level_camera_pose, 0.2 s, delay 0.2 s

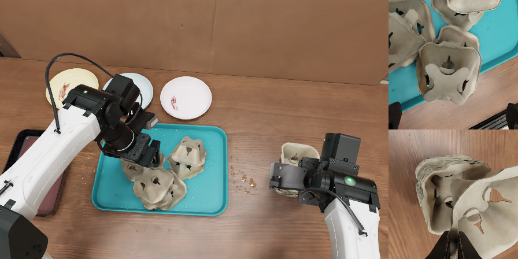R 289 669 223, 13 91 39, 13 -40 91, 8. L -118 661 269, 31 95 -8, 88 -32 -37, 86. Camera 847, 2 88 47, 100 -2 0
R572667306513591539513460591008 L470665317531595492588468463086

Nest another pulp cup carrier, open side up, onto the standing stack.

R575670305518591538510460591000 L469669316524596485586472456086
